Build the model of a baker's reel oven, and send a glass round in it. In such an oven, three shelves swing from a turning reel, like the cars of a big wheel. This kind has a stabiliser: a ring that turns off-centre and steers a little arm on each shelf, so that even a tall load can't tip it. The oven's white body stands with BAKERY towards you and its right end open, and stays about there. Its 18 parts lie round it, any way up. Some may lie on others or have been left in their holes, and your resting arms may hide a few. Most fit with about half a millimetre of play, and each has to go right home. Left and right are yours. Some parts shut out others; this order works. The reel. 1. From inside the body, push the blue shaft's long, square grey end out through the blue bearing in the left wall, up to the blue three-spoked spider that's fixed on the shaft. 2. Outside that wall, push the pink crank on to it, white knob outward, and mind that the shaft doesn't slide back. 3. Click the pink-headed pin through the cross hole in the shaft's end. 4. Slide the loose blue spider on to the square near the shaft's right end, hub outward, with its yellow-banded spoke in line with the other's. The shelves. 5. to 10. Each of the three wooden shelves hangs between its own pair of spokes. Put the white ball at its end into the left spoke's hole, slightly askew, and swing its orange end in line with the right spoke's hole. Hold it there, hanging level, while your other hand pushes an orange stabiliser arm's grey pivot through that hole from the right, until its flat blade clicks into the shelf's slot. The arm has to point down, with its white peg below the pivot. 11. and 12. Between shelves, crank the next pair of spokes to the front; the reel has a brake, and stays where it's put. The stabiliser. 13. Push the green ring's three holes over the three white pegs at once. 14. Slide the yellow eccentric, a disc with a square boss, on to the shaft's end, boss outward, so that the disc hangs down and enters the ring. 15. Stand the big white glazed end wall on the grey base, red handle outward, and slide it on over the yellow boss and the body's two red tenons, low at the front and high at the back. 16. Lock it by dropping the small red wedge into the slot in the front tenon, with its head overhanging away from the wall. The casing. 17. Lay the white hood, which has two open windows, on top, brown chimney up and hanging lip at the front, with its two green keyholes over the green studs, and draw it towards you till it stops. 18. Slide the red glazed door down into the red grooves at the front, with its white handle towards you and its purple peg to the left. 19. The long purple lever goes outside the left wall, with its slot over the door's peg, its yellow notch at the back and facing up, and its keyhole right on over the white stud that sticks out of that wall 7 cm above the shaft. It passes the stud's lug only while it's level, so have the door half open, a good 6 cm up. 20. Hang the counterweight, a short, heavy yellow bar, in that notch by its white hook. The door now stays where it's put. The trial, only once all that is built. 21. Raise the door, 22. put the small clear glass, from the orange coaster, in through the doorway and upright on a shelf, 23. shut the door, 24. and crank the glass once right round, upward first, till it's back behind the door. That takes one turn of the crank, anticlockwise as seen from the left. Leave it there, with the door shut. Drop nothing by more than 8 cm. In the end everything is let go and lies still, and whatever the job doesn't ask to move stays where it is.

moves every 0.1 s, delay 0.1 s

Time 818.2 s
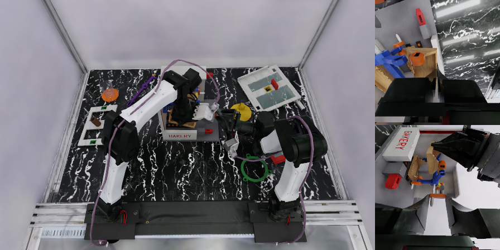C558 R525704388404503529497400500040 L492708379523597492475498403003

L499499500500499500498
L497498501499498499498
L497499501
L498499501
L498499500
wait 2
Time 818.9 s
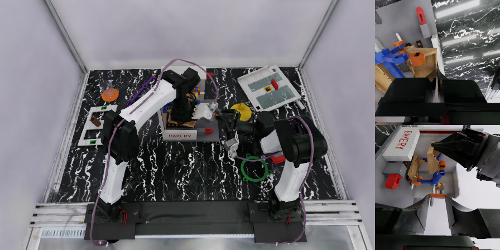C558 R525704388404503529497400500040 L492708380524597492476498403003

hold
L498498499
L496498499
L494498499
L492498499
L491498498
L490498497
L491499497
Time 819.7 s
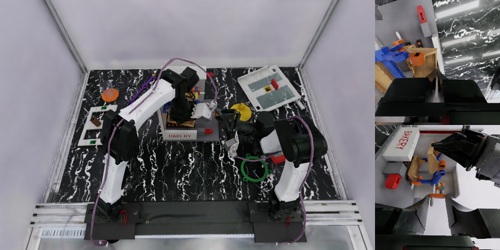C558 R525704388404503529497400500040 L491708380525597491477497403003

L491498497
L491496499
L491496499
L491495499
